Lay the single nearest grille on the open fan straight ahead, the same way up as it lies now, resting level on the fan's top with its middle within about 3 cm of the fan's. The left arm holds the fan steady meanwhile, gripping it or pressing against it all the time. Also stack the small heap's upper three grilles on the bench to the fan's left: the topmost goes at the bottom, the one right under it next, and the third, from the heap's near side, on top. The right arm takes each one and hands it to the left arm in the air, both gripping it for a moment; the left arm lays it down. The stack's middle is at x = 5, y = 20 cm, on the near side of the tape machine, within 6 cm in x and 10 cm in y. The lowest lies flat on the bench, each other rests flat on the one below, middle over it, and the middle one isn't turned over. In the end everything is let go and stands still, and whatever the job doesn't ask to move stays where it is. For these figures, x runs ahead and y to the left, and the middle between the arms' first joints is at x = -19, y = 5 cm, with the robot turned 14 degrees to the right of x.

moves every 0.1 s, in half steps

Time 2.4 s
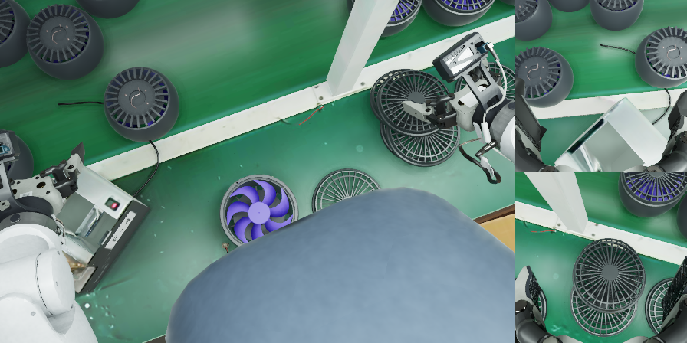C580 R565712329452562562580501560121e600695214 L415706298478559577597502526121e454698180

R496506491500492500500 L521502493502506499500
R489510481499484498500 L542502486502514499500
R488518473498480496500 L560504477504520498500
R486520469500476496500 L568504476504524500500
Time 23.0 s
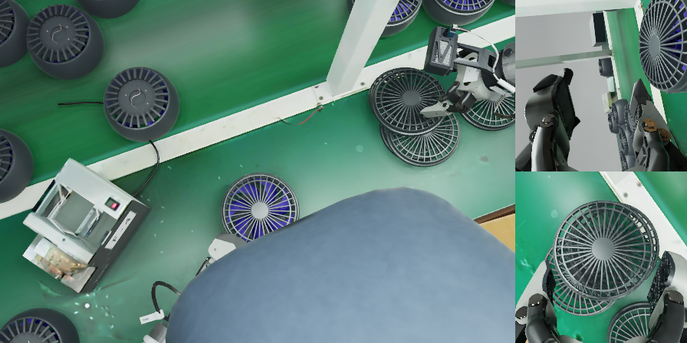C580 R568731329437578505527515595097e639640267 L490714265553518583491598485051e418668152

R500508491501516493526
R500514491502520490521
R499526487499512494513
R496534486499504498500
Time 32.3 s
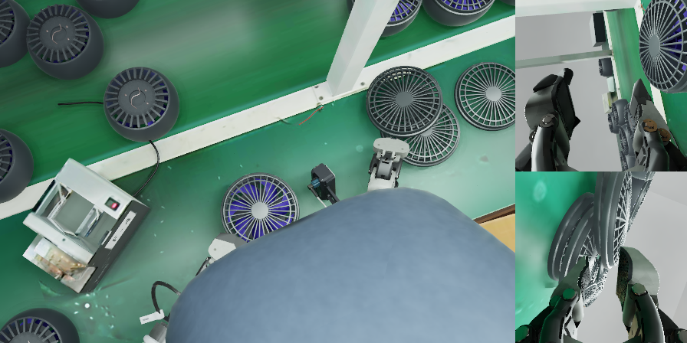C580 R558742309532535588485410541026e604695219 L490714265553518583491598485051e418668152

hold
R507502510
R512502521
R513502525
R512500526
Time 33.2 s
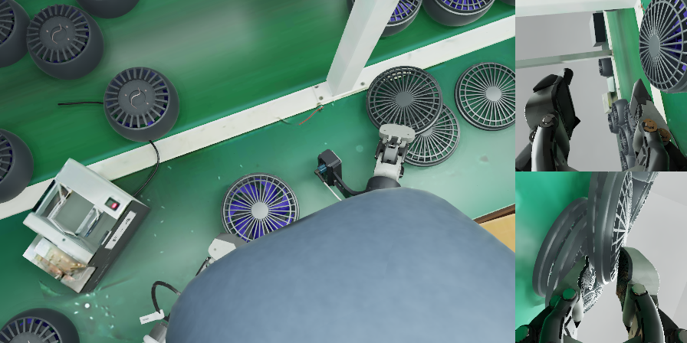C580 R561743316532535588485410541026e603696220 L490714265553518583491598485051e418668152

R504500514498502501492
R501498508500502500492
R499496503501500502485
R498498501501500502487
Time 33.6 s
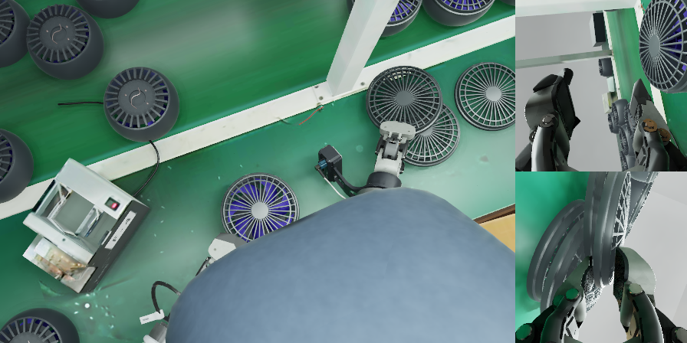C580 R561743317532535588485410541019e603696221 L490714265553518583491598485051e418668152

R500500500500500500488
R502502499500500500488
R502504499500500500492
R502504499500500500492
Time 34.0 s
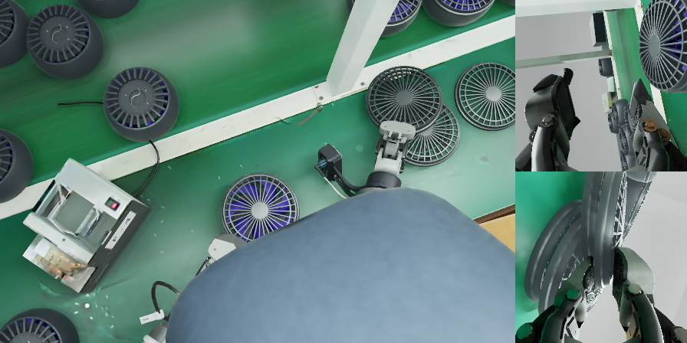C580 R561742317532535588486410541017e603696221 L490714265553518583491598485051e418668152

R502504499497500499492
hold
R502494499
R502484499
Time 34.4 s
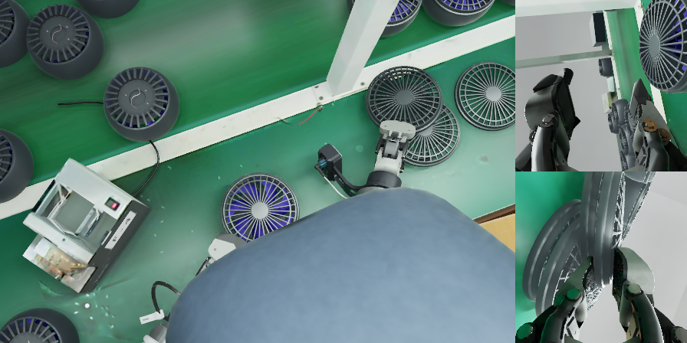C580 R561741318532535588485410541017e604696221 L490714265553518583491598485051e418668152

R503472497505498498490
R504464494514496496490
R505458491517494494490
R505456491519494494491
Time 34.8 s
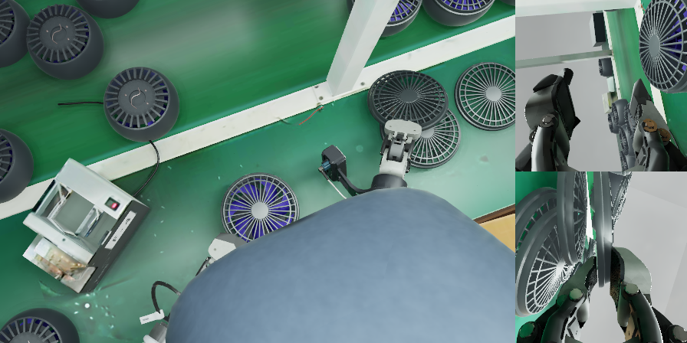C580 R562734317531525592481407532012e606694220 L490714265553518583491598485051e418668152

R504462494517494494495
R504472494513494494495
R503484497507498497495
R501494497
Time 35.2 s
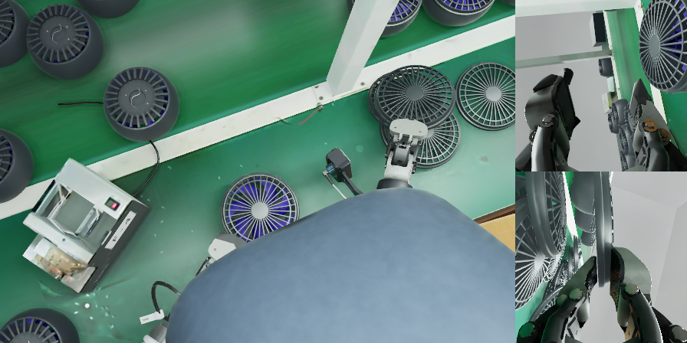C580 R562729316529518594478406524012e610693220 L490714265553518583491598485051e418668152

hold
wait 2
R498496495499492503490
R497494488499486507490
R496494476500476509490
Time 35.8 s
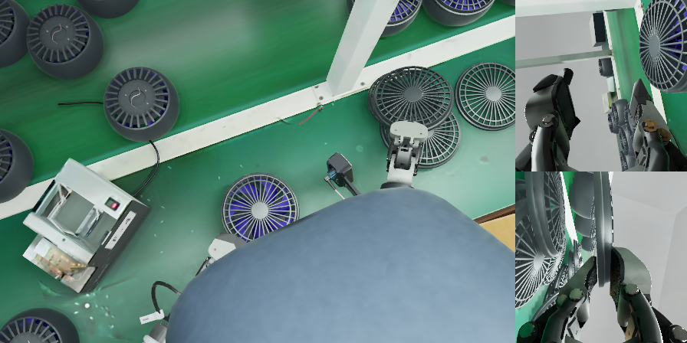C580 R561728314522518596480405523012e614690221 L490714265553518583491598485051e418668152

R493492470500470511490 Le484496514
R493492466499466512490 Le481494515
R495490465499466513490e577434535
R494492468499466512490e571434545
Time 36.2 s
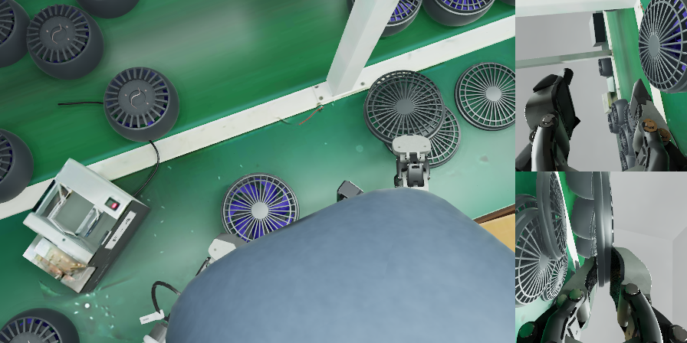C580 R560726308498518598486403518012e627679224 L490715265553518583491598485051e416668154

R491492471500464511490
R492492473500464511490
R492496473499464512490 Le484496514
R492496477499466512490 Le483494516
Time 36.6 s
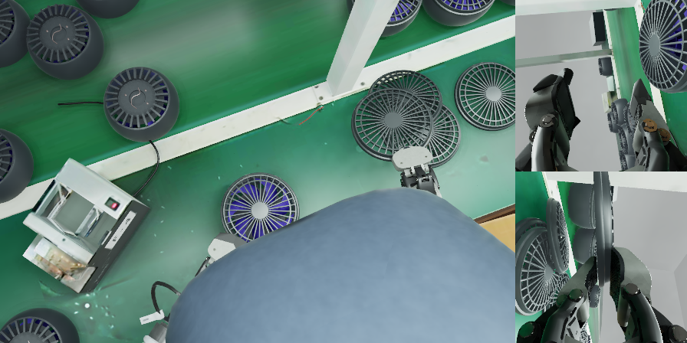C580 R557724303475517595491402515012e636668231 L490714265552518583491598485051e415667155

R491496480500466511490
R490496483500466511490
R490498483500466511490
R488500483500466511490
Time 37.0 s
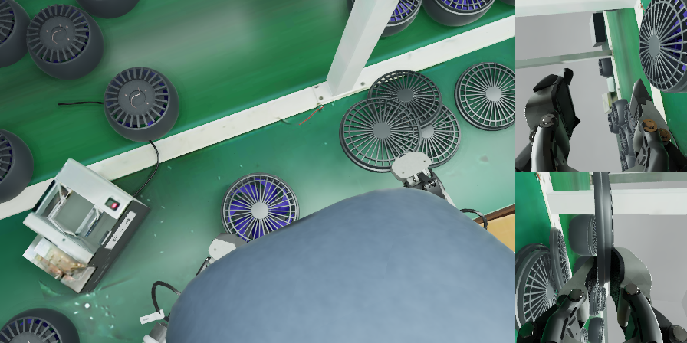C580 R554723298449512585499401513012e641659241 L490714265553518583491598485051e413667156

R487502486500466511490 Le488496512
R485500491500468511490 Le487496515
R484500494503468512490
R481500497503466512490
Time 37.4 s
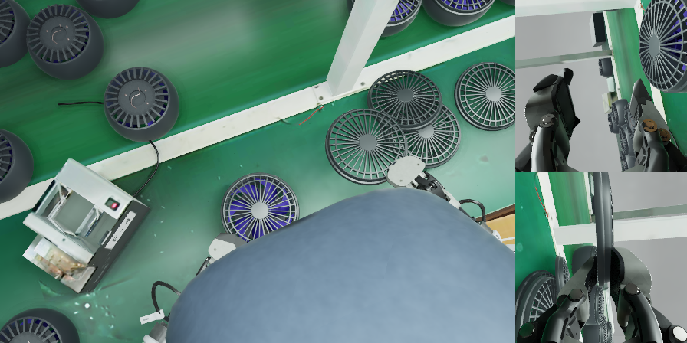C580 R550722295429506570506401514012e641656248 L490714265553518583491598485051e412666157

R482502499501468513490
R479500503501468513490e498514490
R477502504504470514490
R479502507504470514490 L518500511e500514515
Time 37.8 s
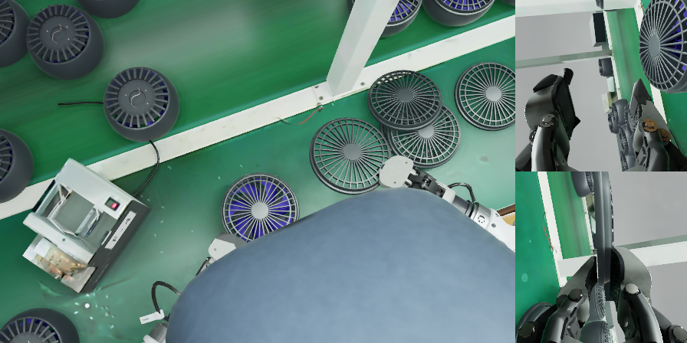C580 R545723294414498551512402516012e640658248 L491715265553518583491598485051e412667158

R475502509502470514490 L536502521e511532524
R476500511503474512490 L554500533
R477502508502478510490e484540483 L558502535
R480502509501482508490e483542472 L553498535
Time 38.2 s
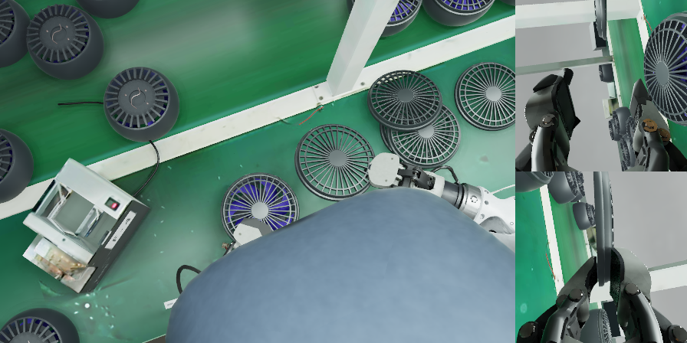C580 R540723294406490533516403518012e637664248 L500715271553518583490598484051e417676163

R492498512501492506490 L534500522e510526531
R493500508501492506490 L528500518e502518534
R490500507501490506490 L527502516
R490500507500492504490e486528478 L529500515
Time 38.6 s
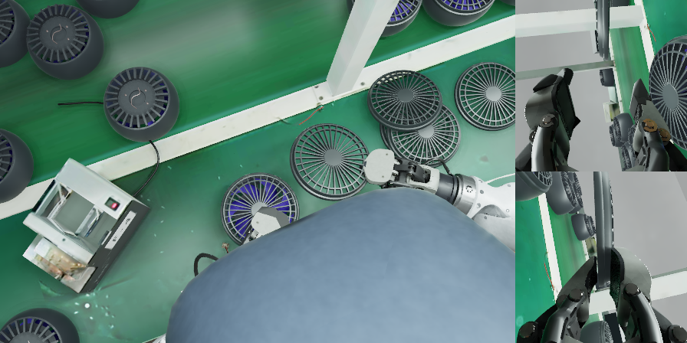C580 R538724294404487526519404519012e635669246 L506715275553518583491598485051e419680168

R493500503500494504490e486526473 L524500513
R496498506502498504490 L518502511e496510530
R497502503501496502490 L513502509e489506534
R495498504 L512500508498502501500
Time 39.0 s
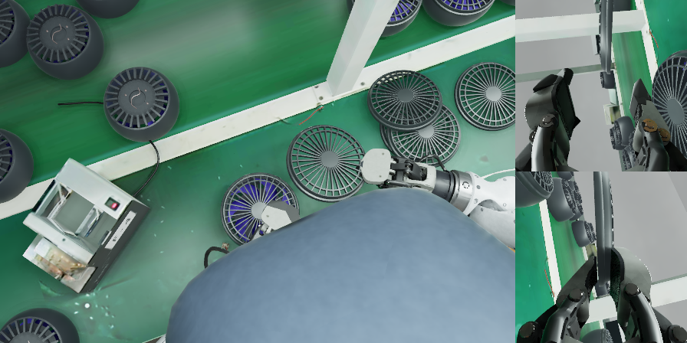C580 R537724295404485522520404519012e633673243 L509716277553518583491598484051e420683172

R495500504499496503490e487518482 L512500508
R495500502e486522478 L512498508
R498498505502498504490 L514500507e494504527
L509502505e489500529
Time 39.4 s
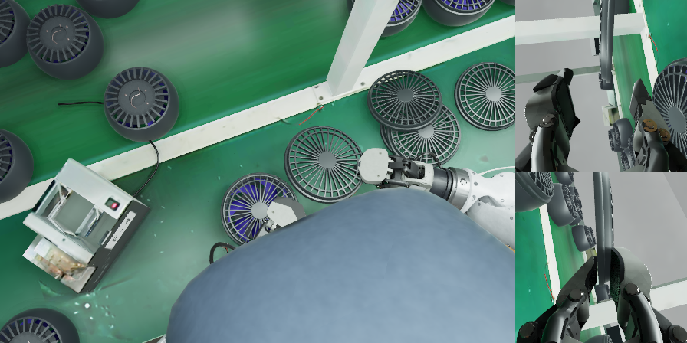C580 R536724294403483519520404520012e631676241 L511715278553519583491598484051e420684175

R500500504 L505500502
hold
hold
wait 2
L510506513501500502493
